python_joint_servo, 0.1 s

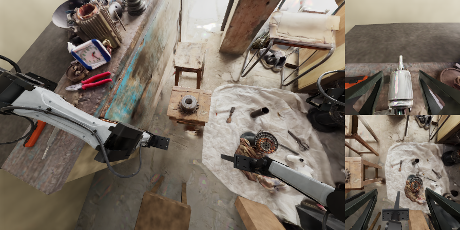R joints -13 77 98 -84 -5 -12, 276 -358 313, 46 -1 -89, 1 -100 1, 98. L joints 76 79 103 -54 -7 -6, 75 682 418, 9 86 -49, 100 -10 2, 73. Camera 19 104 683, 26 17 -95, 23 -97 -11
right.servo_j([-0.220, 1.347, 1.717, -1.465, -0.091, -0.210])
right.gripper.move(0.098)
left.servo_j([1.320, 1.374, 1.793, -0.937, -0.125, -0.098])
left.gripper.move(0.073)

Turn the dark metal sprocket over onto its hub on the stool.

left.servo_j([1.316, 1.404, 1.846, -1.148, -0.109, -0.099])
